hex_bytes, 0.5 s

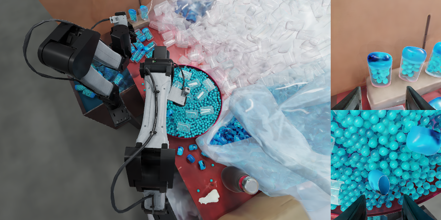R -20 620 204, -1 100 -1, -21 -1 -98, 36. L -194 619 562, -15 23 96, 99 0 15, 45. Camera 723, 0 97 25, 100 0 0

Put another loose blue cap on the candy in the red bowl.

8028337FA7B0817801A008008008008008008008AE
